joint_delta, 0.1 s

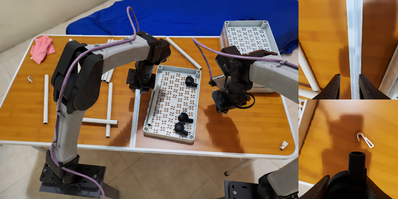R joints 23 96 66 -59 0 -1, 266 -194 95, 0 0 -100, 42 -91 0, 37. L joints -34 125 98 -73 -11 -35, 330 127 68, -4 26 -97, 0 -97 -26, 21. Camera -78 0 731, 49 10 -87, 11 -99 -5

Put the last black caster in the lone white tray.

R512532534493499431493 L554435446531505525499
